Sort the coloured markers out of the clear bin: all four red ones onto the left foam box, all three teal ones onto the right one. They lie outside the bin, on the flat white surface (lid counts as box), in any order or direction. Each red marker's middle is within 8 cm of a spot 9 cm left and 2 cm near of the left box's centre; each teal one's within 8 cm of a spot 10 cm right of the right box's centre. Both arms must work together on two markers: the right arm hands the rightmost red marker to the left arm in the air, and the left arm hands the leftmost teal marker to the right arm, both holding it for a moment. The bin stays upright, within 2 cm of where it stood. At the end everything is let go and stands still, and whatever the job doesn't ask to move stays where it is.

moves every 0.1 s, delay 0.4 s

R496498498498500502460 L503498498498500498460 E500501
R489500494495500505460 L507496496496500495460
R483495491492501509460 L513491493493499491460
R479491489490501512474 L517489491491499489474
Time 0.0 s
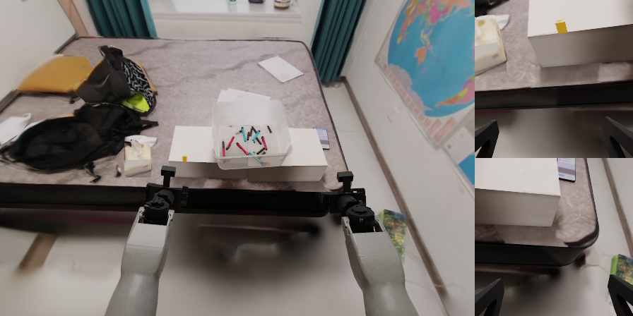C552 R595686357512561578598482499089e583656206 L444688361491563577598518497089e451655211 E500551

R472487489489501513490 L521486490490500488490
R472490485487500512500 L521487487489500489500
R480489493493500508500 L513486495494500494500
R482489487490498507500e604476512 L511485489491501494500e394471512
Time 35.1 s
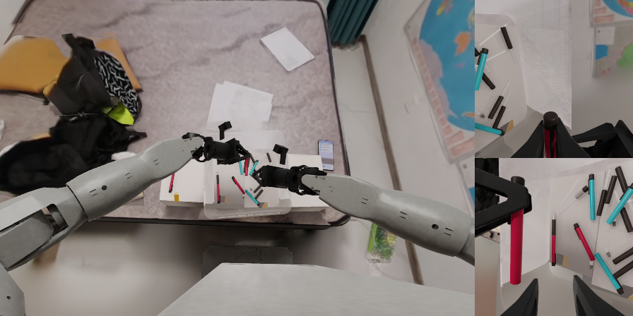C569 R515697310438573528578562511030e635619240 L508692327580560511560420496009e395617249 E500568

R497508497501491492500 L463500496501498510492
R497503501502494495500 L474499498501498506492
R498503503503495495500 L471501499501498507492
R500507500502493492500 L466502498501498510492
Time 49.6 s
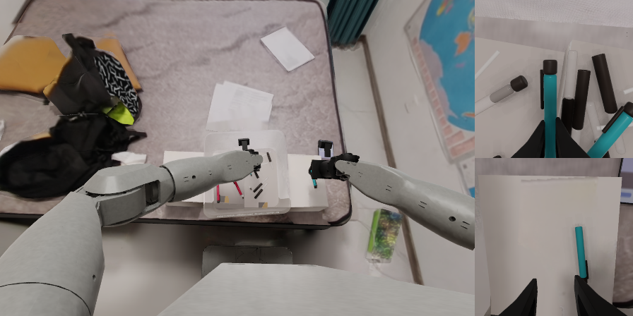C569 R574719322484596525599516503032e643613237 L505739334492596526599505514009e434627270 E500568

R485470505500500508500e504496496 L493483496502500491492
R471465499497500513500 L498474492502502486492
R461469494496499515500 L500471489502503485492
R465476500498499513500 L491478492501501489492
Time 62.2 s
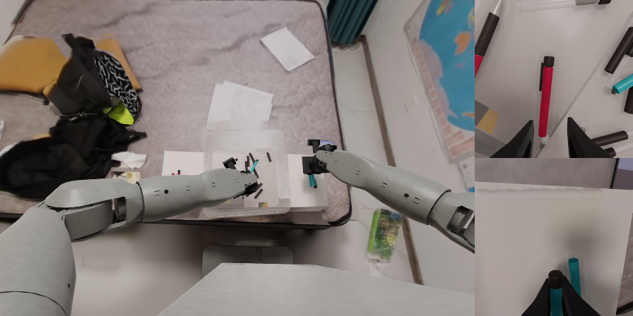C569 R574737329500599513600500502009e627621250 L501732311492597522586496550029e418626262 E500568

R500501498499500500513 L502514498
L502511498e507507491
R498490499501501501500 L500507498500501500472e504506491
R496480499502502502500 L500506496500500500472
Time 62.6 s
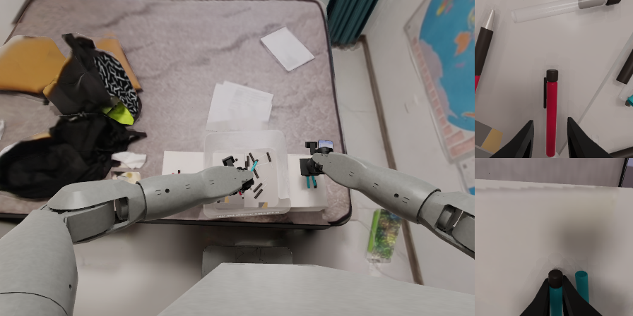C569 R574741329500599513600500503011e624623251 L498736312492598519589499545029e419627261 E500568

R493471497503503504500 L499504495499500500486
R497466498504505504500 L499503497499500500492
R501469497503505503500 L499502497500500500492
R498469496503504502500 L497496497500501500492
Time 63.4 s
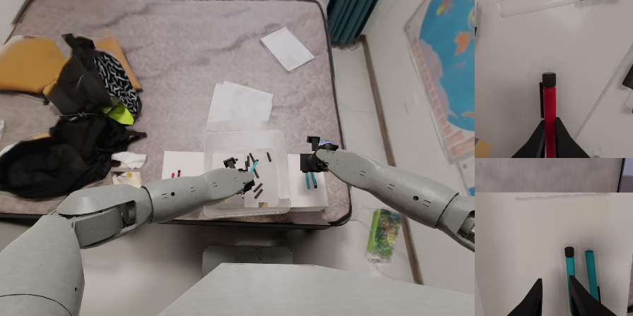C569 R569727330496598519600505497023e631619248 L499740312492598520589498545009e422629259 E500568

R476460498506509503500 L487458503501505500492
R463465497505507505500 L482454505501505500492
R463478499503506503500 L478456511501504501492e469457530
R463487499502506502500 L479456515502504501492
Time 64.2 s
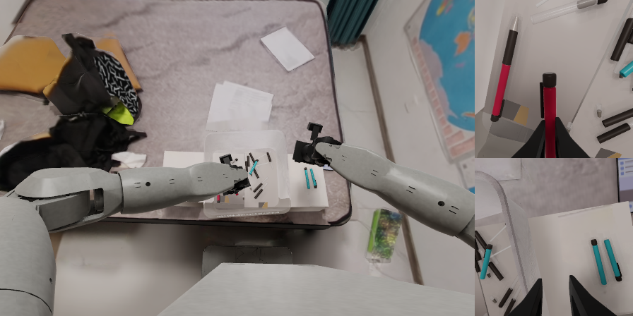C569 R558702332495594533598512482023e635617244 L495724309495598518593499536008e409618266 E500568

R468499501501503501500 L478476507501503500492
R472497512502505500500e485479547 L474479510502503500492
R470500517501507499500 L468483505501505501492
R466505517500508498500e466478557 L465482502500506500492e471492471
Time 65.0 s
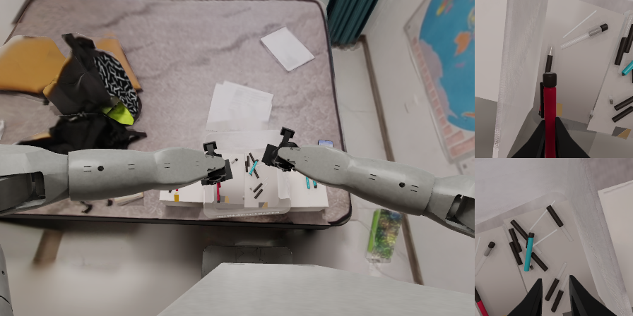C569 R533705330498594534594513469023e622616263 L480703312497598520597498523008e392599269 E500568

R479513507498505498500 L467500499500503502493
R488517502 L471503506501503501493e489498481
R494523499 L471510506501505500493e490501480
R502531500498502499500e485527477 L463520498499505500493
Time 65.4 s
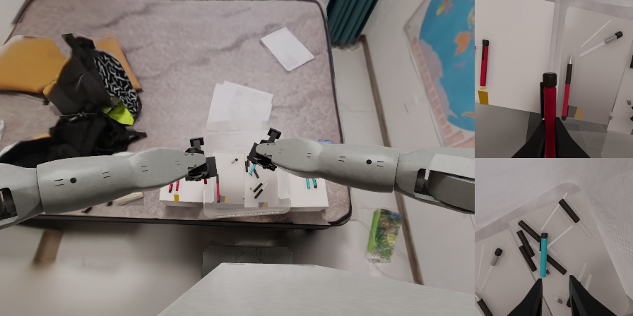C569 R523711331505595530591508460023e610612276 L470701314499598521599498516008e384598260 E500568

R503525494497501499500e490528472 L466519488497502502493
R500523488e492525473 L473520496499501502493
R502521487 L483525502500503500493
R500516492 L484531502500504500493e506515491
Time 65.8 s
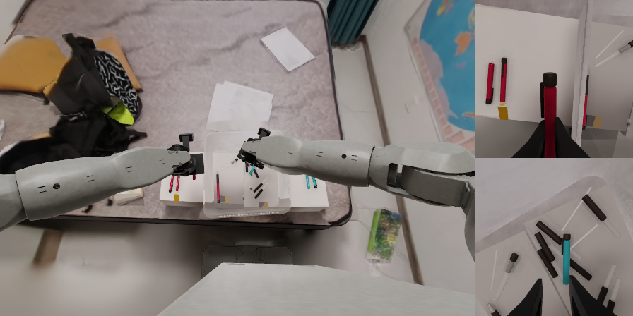C569 R516719335507595529590507457023e599615279 L458703317501597523600497508008e379596254 E500568

R498508498 L488523497e505514489
R500504499e497508490 L492525491
Re498507490 L495526491498501501492
R500503494 L498521497
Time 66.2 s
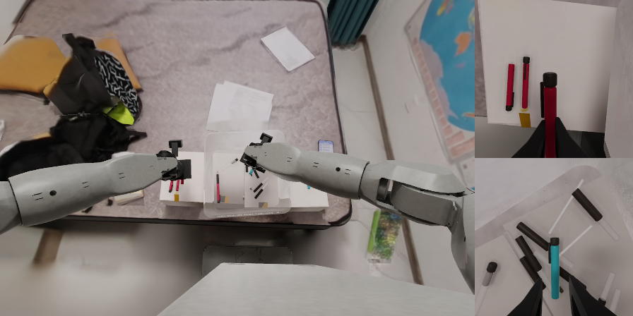C569 R518727333508596526589505455023e596623272 L447712317500598522600499505008e377596250 E500568

R501504493 L500515500500501500493
R501503494 L499512500
R501502496 L497509499e503507494
R501501497 L498508497e503507493
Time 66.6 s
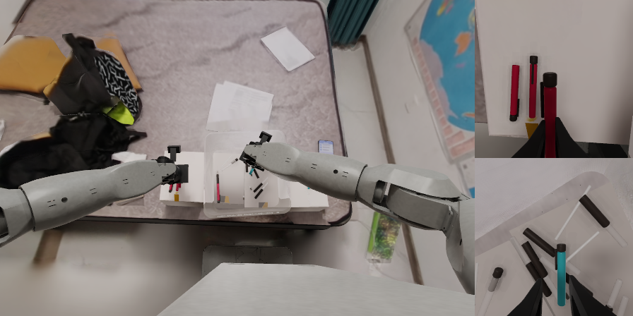C569 R517727336507596528589506455023e595625270 L443721315499598521600500504008e379601248 E500568

R501500498 L500509495
L501509495499501500493
L501508498
L500507499
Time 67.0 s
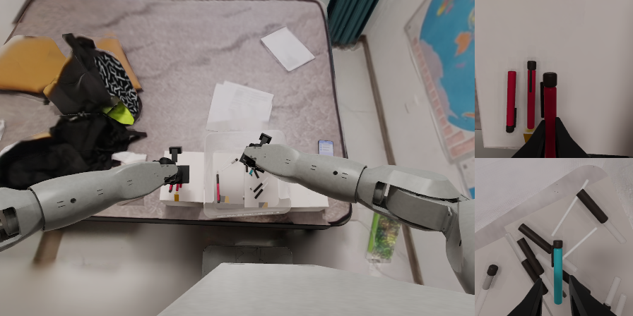C569 R518728334508596527589505456023e595625269 L443726317499598521600500503008e381604248 E500568

L499506498
L499503497
L499501497
hold
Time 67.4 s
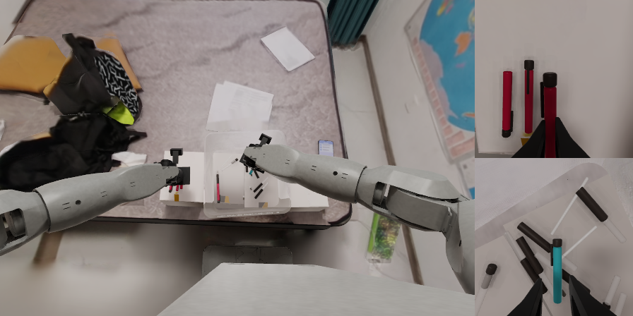C569 R518728334508596527589505456023e595625269 L443729316499598521600500503008e383606248 E500568

hold
hold
hold
hold
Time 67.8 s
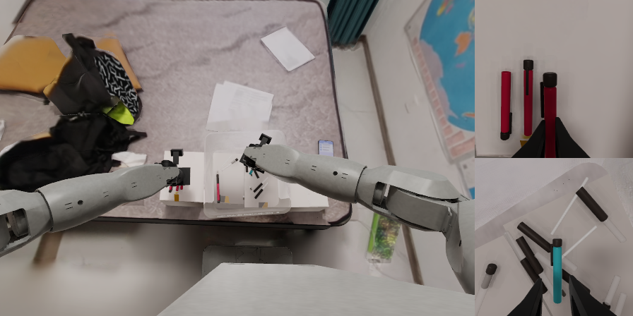C569 R518728334508596527589505456023e595625269 L443730316499598521600500503008e383606248 E500568

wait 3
R502505502501501499507 L500508500
R504511504501501499507 L500517500500501499492
R503516503501500499505 L501523498
R500516501 L504523497
R498514500 L504518498
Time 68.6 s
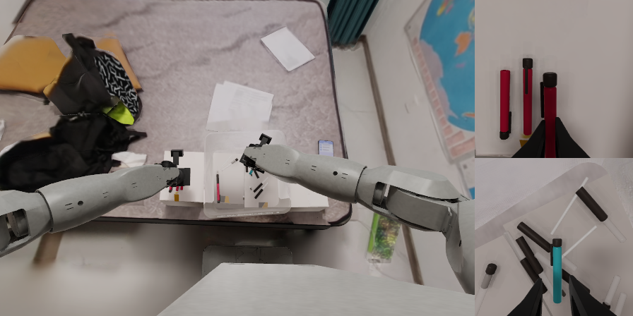C569 R518728334508596527589505455025e595626269 L443731316500598521600500502008e384607248 E500568

R497512500e490507492 L503513500e509510496
R498509501e491506493 L502505500501500500516e504506495
R498509498 L501503498500500500516
R498504501500500501471 L500502496499500500513
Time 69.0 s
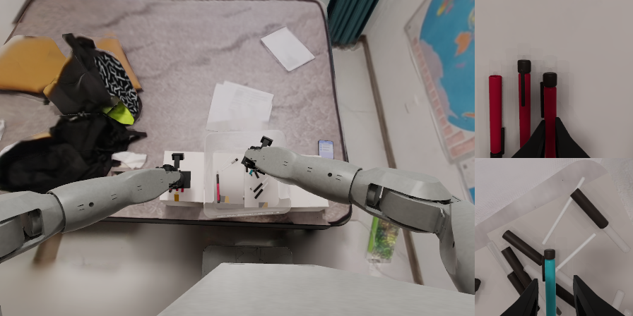C569 R520735334510596527589504454030e592627268 L442739315500598521600499502008e387610248 E500568

R498501503501500501471
R501500503500500500485 L502490499501500499500
R501499502500500499492 L504481500
R502492502501499499493 L505469499502499498500
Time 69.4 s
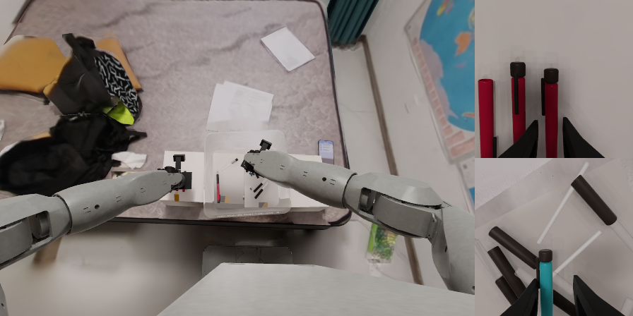C569 R519739333509596527589504455023e589629266 L443742315500598522600499502022e389613247 E500568

R503485502501499500493 L500462501503498498500
R503483502 L498466502503498498500
R507469504501497500493 L500457502504498498500
R513457505501495499493 L504445502505498498500e478478483
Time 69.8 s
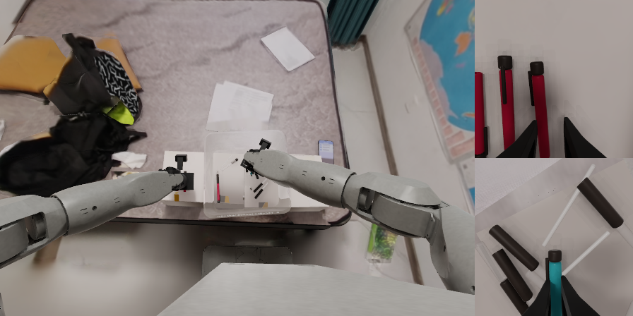C569 R519739334509596527589504455009e588630266 L446739314502598522600498500023e388612247 E500568

R520446506502493499493 L514438501506498497500e479479483
R524443505502492499493 L515444496505497498500
R527445507502492499493e545447533 L525465487502498499500
R530446508503491499493e544451524 L532479488500498499500
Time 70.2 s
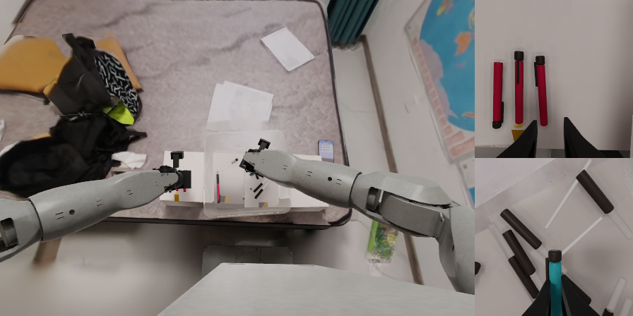C569 R518732331508596526591504459009e594627268 L447723313505596527600495502023e380605243 E500568

R532450507503492499493e543455516 L537484492501498499500
R524468508502496499493 L528489495
R523480505501496500493 L528494495500499500500
R527484496501494499493 L530498494
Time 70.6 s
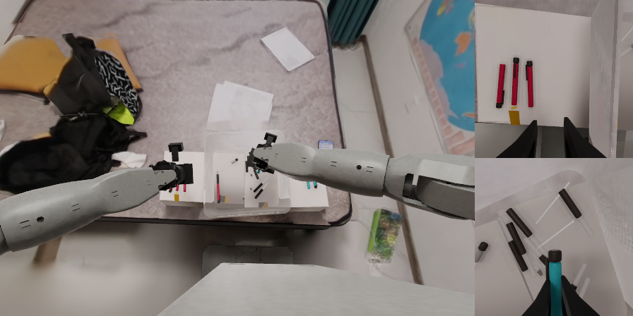C569 R524716329506596527595503469009e608615275 L453704313504594533600493506023e374599239 E500568

R530482492501492500493e534495475 L538498492499498501500
R525486499501496500493e526501477 L534498493
R532495497501497499493 L531505492498499500500
R537501491500494498493 L528512492497498503500
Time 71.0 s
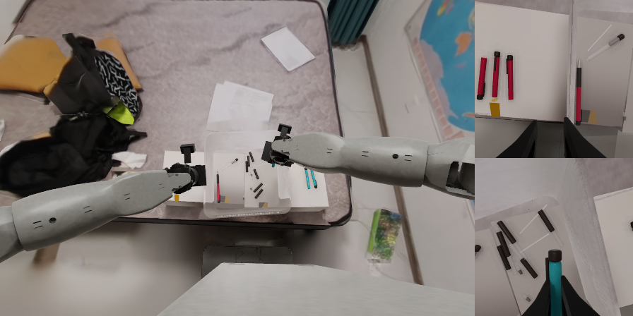C569 R535705330505596529597502476009e621603277 L463701311502594534600495508023e378604241 E500568

R537500490500493499493e529496471 L530514495496498505500e529471585
R526497498501497500493e519503475 L526503508499499503500e526470578
R526507496501497500493 L518513514497498506500e531476574
R528517490500494499493 L509529512494498509500e537485565
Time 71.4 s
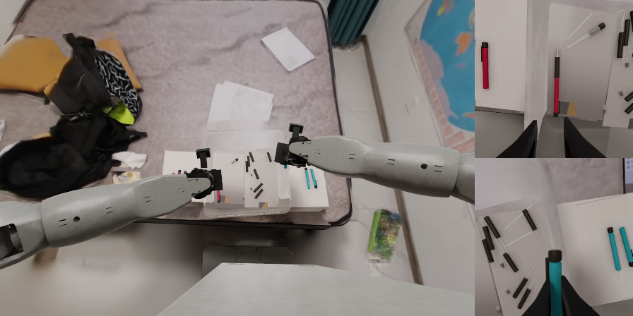C569 R545701328503595530599502484009e631602270 L475704305501595531599496510023e385609246 E500568

R532521490500493499493 L504540510492498511500e542494556
R521512496500496499493e509505480 L503530513494499508500e534498540
R514516501501498499493e501513482 L505523516498500504524e524508516
R512529498501498500493 L505521512501500501524
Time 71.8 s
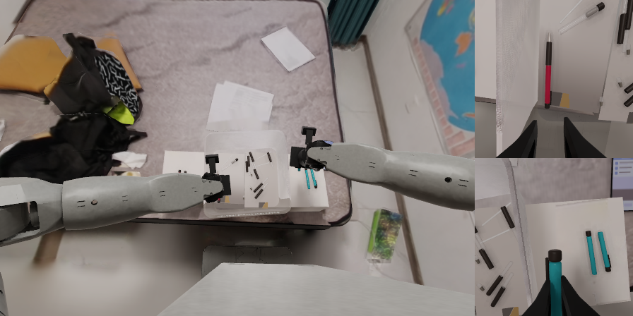C569 R556701327502595531599501490009e639601262 L481707303499596528599498511023e389607257 E500568

R513537493499496499493 L499525501500500501513
R507525492499497499493 L496521491e505521479
R498517500e492514491 L500512495e502521475
R495515505e490516491 L501509497e502518478
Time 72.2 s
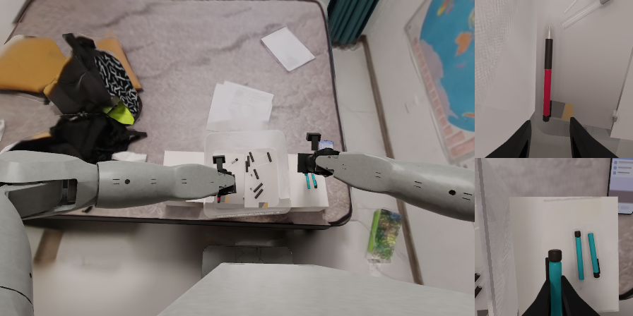C569 R564709325500595532600501498009e641603256 L483720307490597521599507512039e401608270 E500568

R496518502500499500493 L496512492
R498518495 L497510492
R498513497 L499505499
R499506501 L502501502e502508489
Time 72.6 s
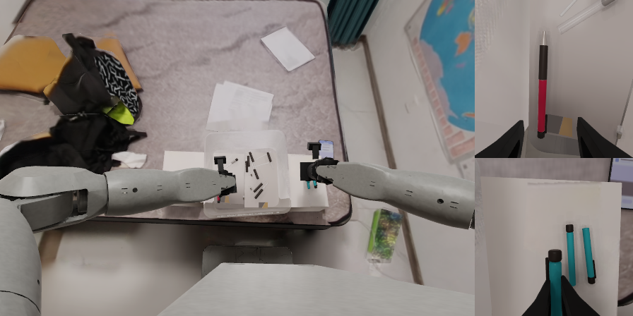C569 R567720323500595531600500501009e640607253 L483726307490597522599507512045e403614265 E500568

R498504503e497506495 L502499502e501508487
R498504503e496506494 L500501495
R497508499 L498503490
R496507501500499501493 L498500497
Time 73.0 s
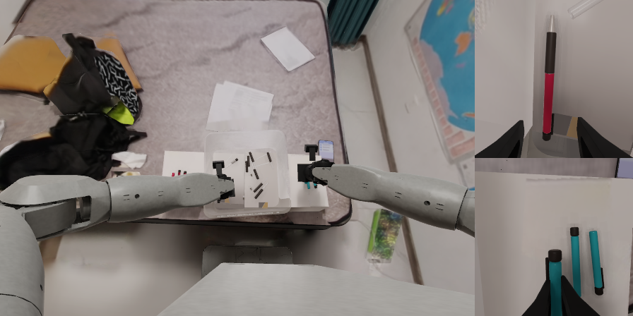C569 R567726322500595530600499501009e636611252 L482730305489597520599508513045e404617261 E500568

R497506502 L499498501
R498502501 L500498501
R499500501 Le501502496
Le500502496
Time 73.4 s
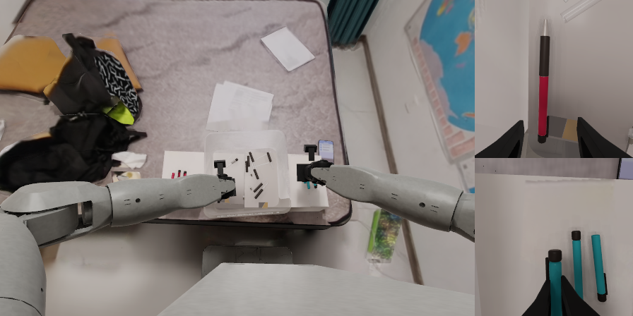C569 R567728323500595531600499501009e635613251 L483731305490597521599508512045e404619258 E500568

R499499502
R499498502 L499501496
R499498502
R499498501 L500498501
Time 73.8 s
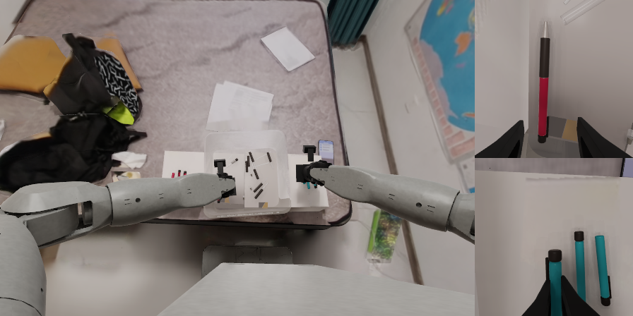C569 R566730323500595530600500501009e634614252 L483730306489597520599508512045e404619258 E500568

R499498501 L500498501
L500498501
hold
hold
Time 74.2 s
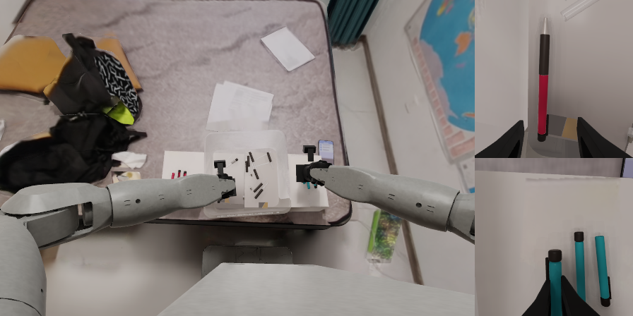C569 R566730323500595531600500502009e634614252 L483731305490597520599508512045e404620258 E500568

hold
R500508501 L498505502499499500500
R500516501 L497511504
R501522499500499500493 L498516503
R500524497 L503517500
R501519497 L505516497
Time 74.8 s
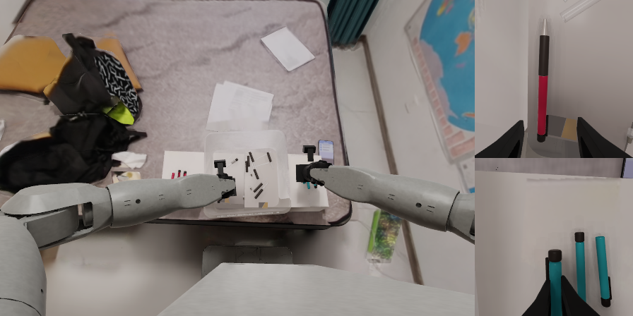C569 R566730323499595531600500502009e634614252 L482731305489597520599508512045e404620258 E500568

R501514499e491509495 L504514497e510510493
R500506500500500499516e495506494 L502510498e508508493
R500504496500500500516 L502509497
R501501497500500500513 L503506497499501500460
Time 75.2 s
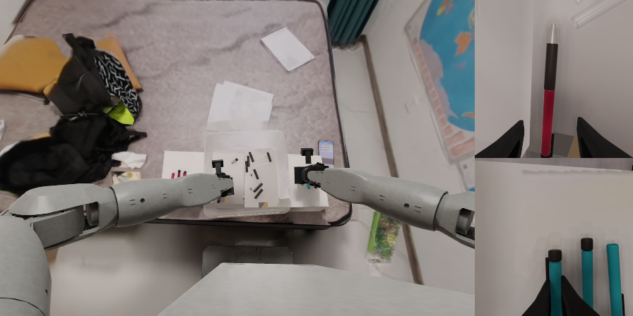C569 R566739324499595531600500503009e630617252 L480737307489597519599509514045e406622257 E500568

R500500498 L503504499500501501460
R502492498 L501502499500500501470
R502484498 L499501499500500501490
R505472499 L499501499500500500492
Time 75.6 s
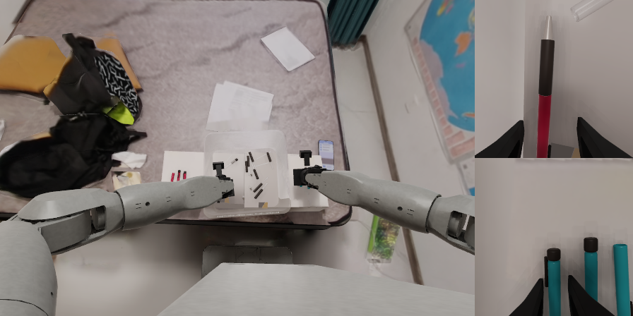C569 R566742323499595531600499504021e628620251 L481740307489597519599509514045e409624255 E500568

R511464500 L499501499500500500492
R515471503 L499501498499500500492
R517470505501501499524 L499495498
R516467501500501499524 L499489499
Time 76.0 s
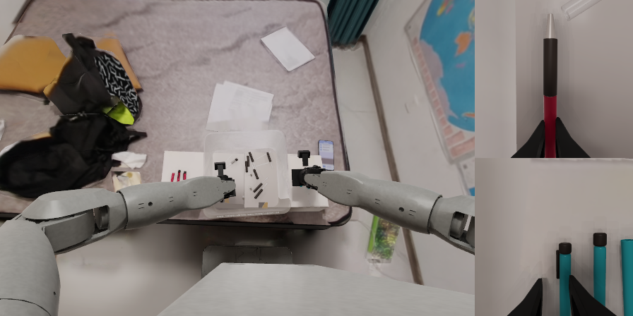C569 R564740322498595531600500505023e628619251 L482741307489597519599509513009e410625256 E500568

R513463499500500500513e522483488 L500484500
R516462502e522482487 L500471501500500499492
R520463500 L500458504501501498492
R517475496 L500453506e477468521
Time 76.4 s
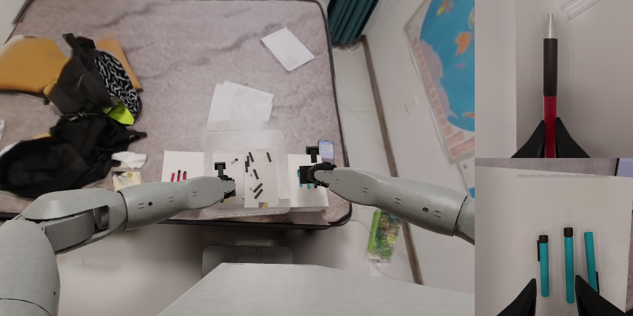C569 R569729322500595531600499504033e636613249 L482741307489597519599509513009e410625256 E500568

R510484496 L498455508
R507487499 L498452509501501500492e483450545
R504491501 L501459512e488461534
R500494502 L498453514502501498492e485458530
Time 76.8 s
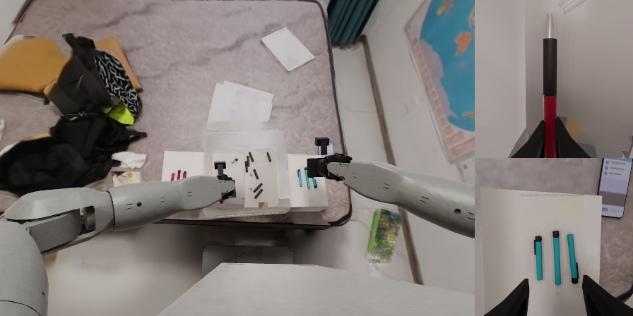C569 R573713324499594533600500504046e644607245 L482733304490598519599508511009e405622255 E500568

R501497502 L493450514e481456525
R501498501 L490450513502501499492e480456520
R501498501 L481458517502502498492e475467502
R501497502 L474466519502502497492
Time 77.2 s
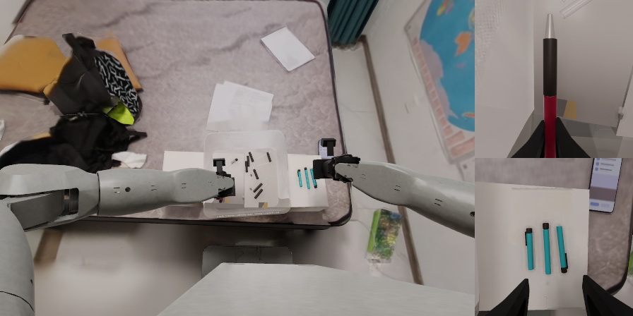C569 R577710321500595532600499504046e648603243 L482722303491598518599508510009e400611265 E500568

R501497501 L466477515
R501498501 L462489510499501499492e474493470
L466494513500502498492e477500467
L463499512500502498492e478500466
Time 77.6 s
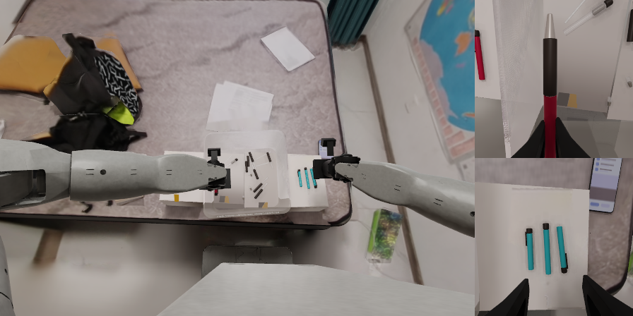C569 R577710321500595532600499504046e648603243 L480707306494598519600505507009e393597272 E500568

L460515501498501499492
L463522502498501499492
L470520508e495508482
L484524507e503518484
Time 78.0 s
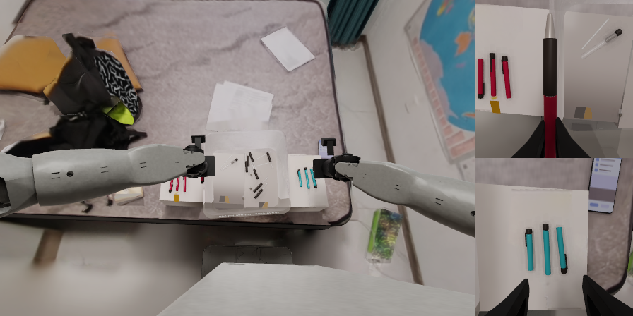C569 R577709321500595532600499504046e648603243 L468699315498598522600501505009e383593264 E500568

L493534500500501499492e509524487
Re501494504 L495542489
Re501494504 L502527489
R500497503 L505516499
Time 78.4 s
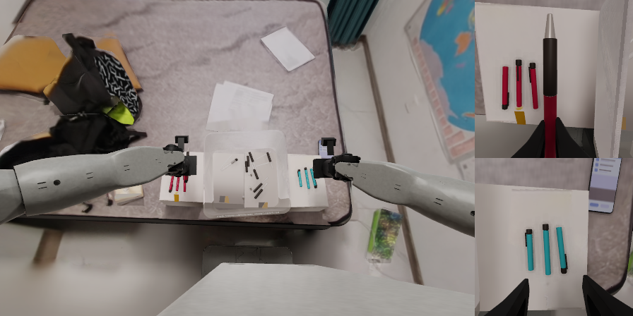C569 R577709321500595532600499504046e648603244 L452707320499598521600501503009e379594256 E500568

L506512507e509513496
L503513505e509514494
R500501497 L504515495
L504515491
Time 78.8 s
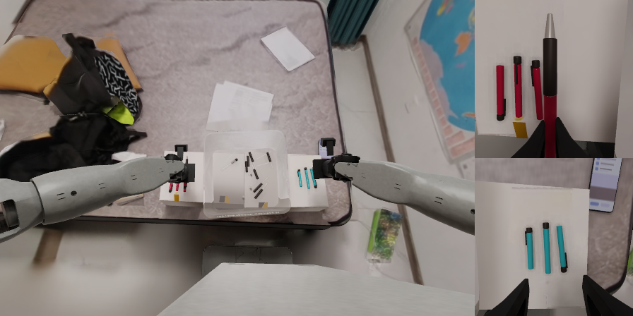C569 R577709321500595531600499504046e648602245 L449721316499598519600501502009e382602252 E500568

L504507498
L504503503
L504503503
L504504502
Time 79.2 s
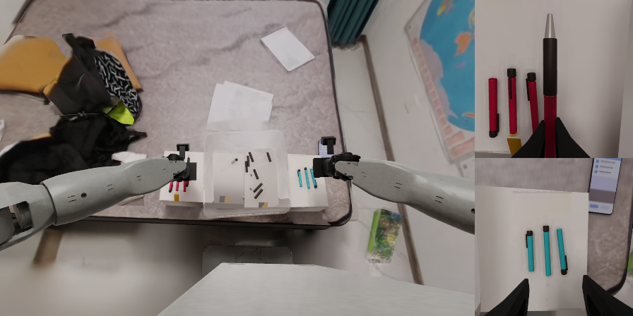C569 R577709322500595532600499504046e648602245 L449725319499598521600501502009e385606252 E500568

L504504502
L504505501
L504502500e503504496
Re501495503 L504500500e501503496
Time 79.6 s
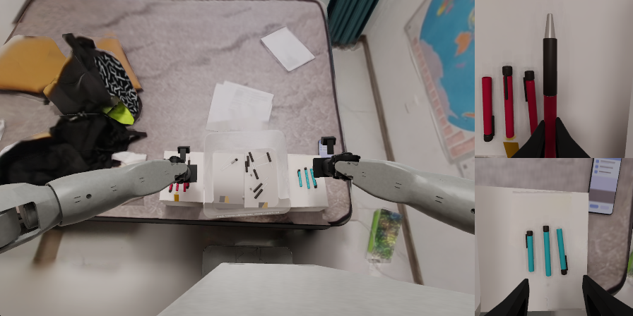C569 R577709322500595532600499504046e648602245 L449729318499598520600501502009e386607252 E500568

Re501495504 L504499499
R500497503 L503498499
R500497502 L503498500
R500498501 L503498500
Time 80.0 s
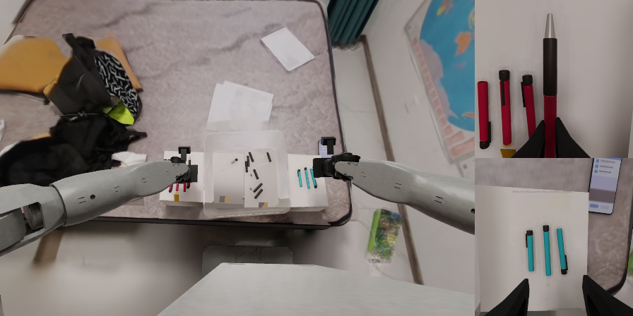C569 R576709321500595532600499504046e648602245 L450731319499598520600501502009e387609252 E500568

L503498500
L502498500
L501498500
hold
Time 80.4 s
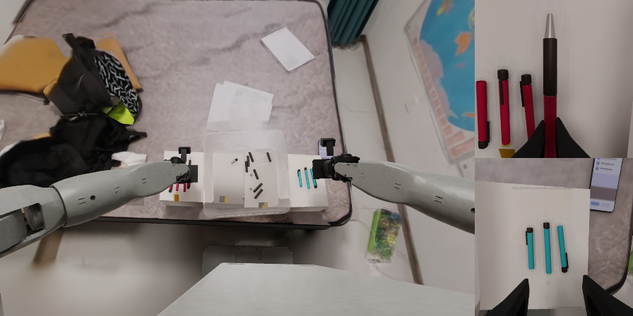C569 R576710321500595531600499504046e648602245 L450731318499598520600500502009e388609251 E500568

hold
hold
hold
L500508500
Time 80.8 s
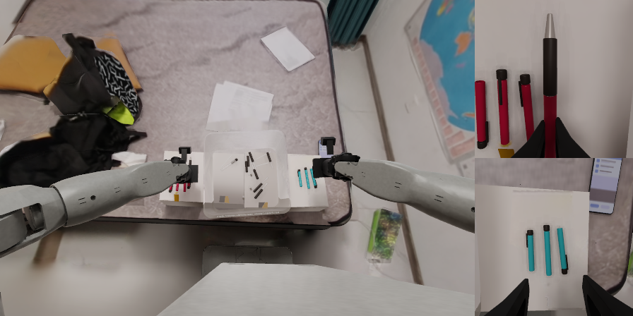C569 R576709322500595532600499504046e648602246 L450731318499598520600500502009e388609251 E500568

L500516500500500499492
L501522499
L501523498
L501519499
L501513500
L500506500501500499516e504505496
L499502500501500500516e501503495
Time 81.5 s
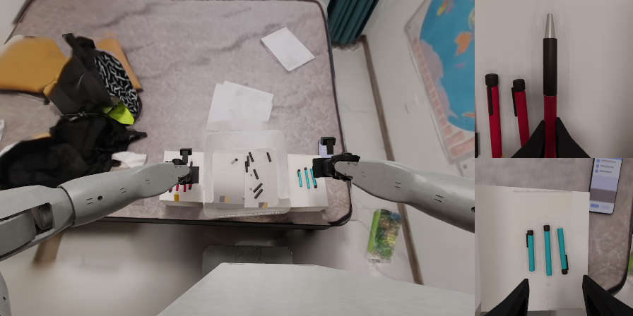C569 R576709322500595532600499504046e648601246 L450736319501598520600499502009e390611252 E500568

L498501498500500500513
L498500499
L497500501
L497499501
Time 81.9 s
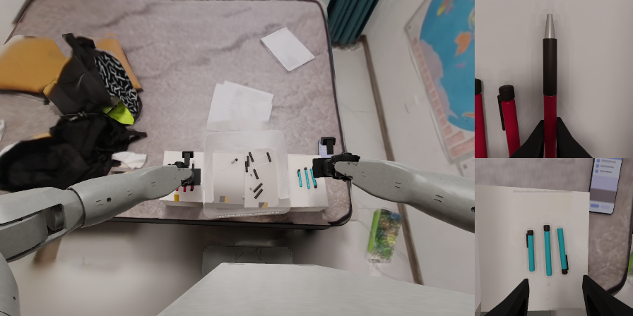C569 R576709322500595532600499504046e648601246 L451741319501598520600498502010e393615252 E500568

L498499501
L498499501
hold
L498490500
L498482500
L493468499501500500500
L485459500503500500500
L476451501505499500524
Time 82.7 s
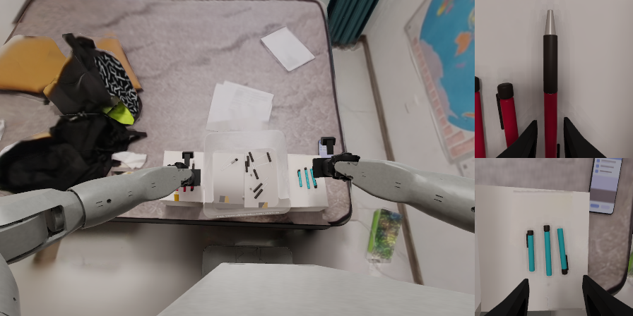C569 R576709322500595532600499504046e648601246 L451742318501598520600498502023e393615251 E500568

L470447500506499501524
L472452498506499500513e468469476
L476457498505499500500e473473477
L483471495
